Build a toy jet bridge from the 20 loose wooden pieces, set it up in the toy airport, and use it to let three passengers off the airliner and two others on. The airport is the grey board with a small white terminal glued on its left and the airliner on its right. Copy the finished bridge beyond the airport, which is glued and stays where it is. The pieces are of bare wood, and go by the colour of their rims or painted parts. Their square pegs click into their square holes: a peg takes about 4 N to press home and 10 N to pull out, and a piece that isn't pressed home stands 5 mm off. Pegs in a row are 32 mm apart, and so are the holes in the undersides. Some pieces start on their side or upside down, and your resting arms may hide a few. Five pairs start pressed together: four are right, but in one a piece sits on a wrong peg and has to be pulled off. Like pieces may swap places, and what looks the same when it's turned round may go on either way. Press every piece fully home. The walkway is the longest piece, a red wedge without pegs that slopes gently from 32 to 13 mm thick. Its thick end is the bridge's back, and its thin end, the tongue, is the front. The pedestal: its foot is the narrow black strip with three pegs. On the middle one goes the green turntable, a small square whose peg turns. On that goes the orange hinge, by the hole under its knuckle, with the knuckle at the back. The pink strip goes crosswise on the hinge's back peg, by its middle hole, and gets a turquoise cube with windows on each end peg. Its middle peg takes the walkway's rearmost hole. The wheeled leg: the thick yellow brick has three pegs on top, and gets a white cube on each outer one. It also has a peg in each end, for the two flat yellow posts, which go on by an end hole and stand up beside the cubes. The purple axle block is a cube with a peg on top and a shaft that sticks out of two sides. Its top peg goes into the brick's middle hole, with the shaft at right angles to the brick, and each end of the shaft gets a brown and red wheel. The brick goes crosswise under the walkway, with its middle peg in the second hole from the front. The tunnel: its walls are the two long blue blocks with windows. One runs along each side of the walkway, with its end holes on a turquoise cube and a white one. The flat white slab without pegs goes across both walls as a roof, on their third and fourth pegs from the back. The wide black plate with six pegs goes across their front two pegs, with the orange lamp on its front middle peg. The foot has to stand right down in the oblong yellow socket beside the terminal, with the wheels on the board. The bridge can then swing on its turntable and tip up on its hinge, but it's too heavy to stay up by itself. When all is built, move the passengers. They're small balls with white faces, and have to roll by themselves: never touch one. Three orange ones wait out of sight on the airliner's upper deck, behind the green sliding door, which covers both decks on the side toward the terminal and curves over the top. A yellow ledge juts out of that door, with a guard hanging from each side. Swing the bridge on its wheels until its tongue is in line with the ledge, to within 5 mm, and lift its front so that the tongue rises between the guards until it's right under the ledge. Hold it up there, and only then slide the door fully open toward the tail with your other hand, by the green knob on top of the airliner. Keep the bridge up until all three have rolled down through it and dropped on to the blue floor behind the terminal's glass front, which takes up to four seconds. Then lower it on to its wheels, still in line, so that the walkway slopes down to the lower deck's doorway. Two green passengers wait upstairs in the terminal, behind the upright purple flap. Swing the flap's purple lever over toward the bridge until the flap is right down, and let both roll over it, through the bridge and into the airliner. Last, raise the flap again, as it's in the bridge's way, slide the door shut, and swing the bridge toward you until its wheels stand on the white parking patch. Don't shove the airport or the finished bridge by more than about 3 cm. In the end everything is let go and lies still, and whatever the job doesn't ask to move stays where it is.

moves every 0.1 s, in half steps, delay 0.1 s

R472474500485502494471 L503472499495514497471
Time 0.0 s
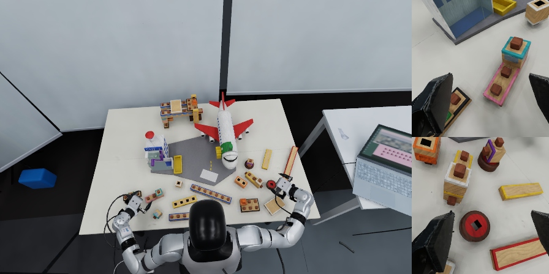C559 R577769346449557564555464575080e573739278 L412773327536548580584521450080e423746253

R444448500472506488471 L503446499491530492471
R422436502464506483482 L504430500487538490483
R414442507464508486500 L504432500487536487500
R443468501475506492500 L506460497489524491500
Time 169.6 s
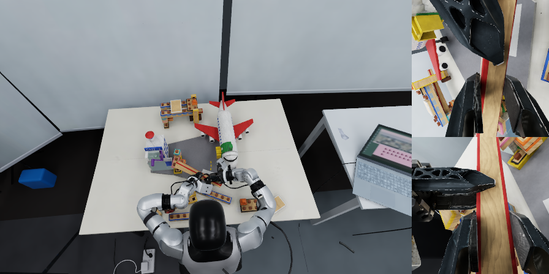C559 R488759346407535504530570565032e556738310 L482759350529571565472571435022e430726304

hold
hold
hold
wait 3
R500500500500500500521
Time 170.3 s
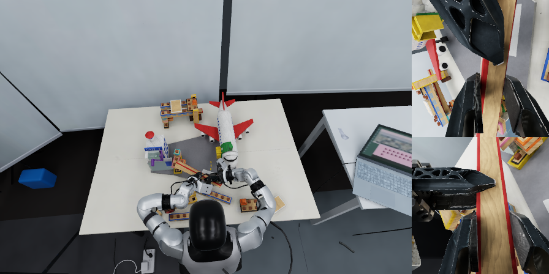C559 R488759346407535504529570565032e556738310 L482759350529571565472571435022e429726304

R500500500500500500521
R501502498500500500516
hold
hold
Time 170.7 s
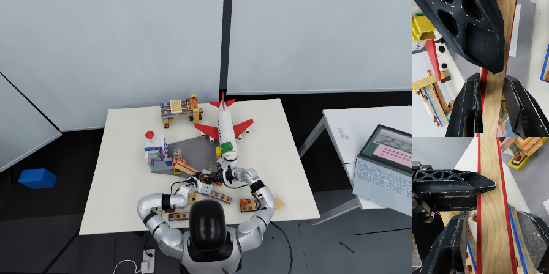C559 R488759346406535505529570565051e556738310 L482759349529571564472571435022e429726304

hold
hold
R517494499
R533488499
R558478497
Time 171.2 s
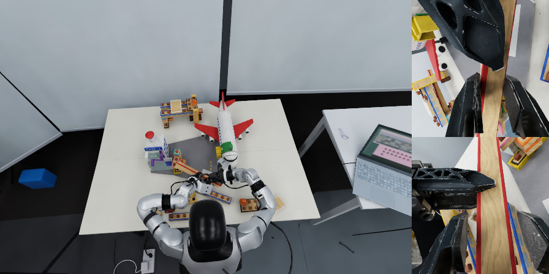C559 R490759346406535505530570565051e557738309 L482759349529571564472571435022e429726304

R568472496
R547478495 L477482491509500508490
R518490497 L453464481518500517490
L455464478518500517490
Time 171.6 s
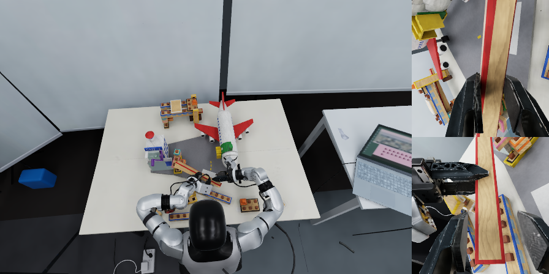C559 R499755345406535505529570565051e562734307 L480758349527569567470572437022e428724303

L454464475518502517490
L451462473519502518490
L450464478518500517490
L460462477519504518490
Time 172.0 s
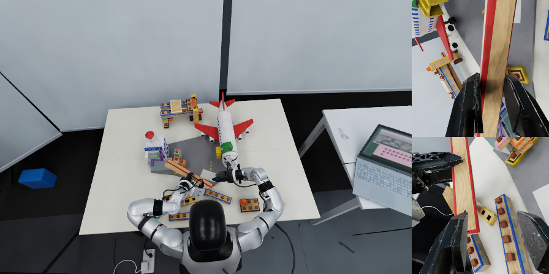C559 R499755345406535504529570565051e562734307 L470750346519563575462575447022e422719296

L453458477521506519490
L458456484523504516490
L464426497535508516490
L465402505543510514490
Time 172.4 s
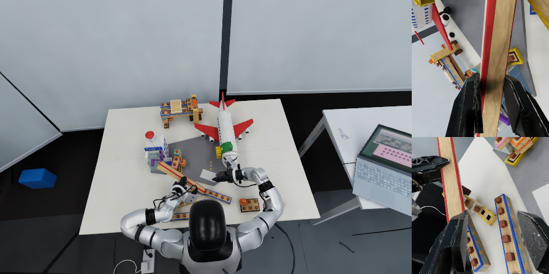C559 R499755345406535504529570565051e562734307 L463747341515560579454575452022e416723285

L465424500532508512490
L479418508533512508490
L484416516535516504490
L483442513524512503490
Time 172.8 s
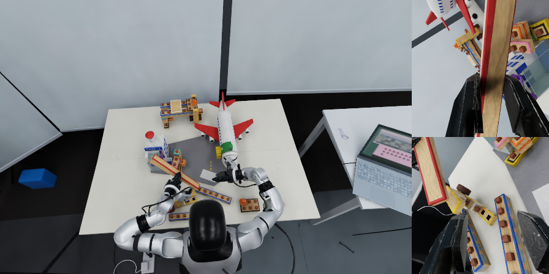C559 R499755345406535504529570565051e562734307 L457735342516544588447580470022e414721274

L489438522526514504490
L497428528531516507490
L491454523519510507490
L493468528518508506490
